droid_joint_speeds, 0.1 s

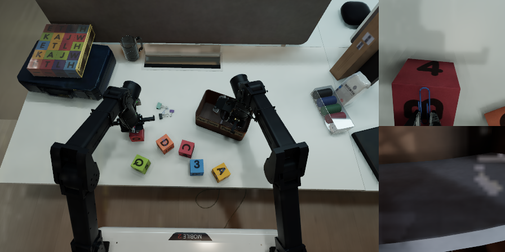R joints 15 140 129 -73 1 -50, 481 -176 43, 7 1 -100, 91 -42 6, 17. L joints -11 124 105 -69 -1 -20, 421 223 58, 0 0 -100, 17 -99 0, 8. Camera 55 -1 895, 42 2 -91, 3 -100 0

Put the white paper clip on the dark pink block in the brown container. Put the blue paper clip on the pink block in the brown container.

[0.02, -0.20, 0.12, -0.32, 0.00, 0.22, 0.80, -0.06, -0.42, -0.51, 0.58, 0.34, 0.07, 1.00]
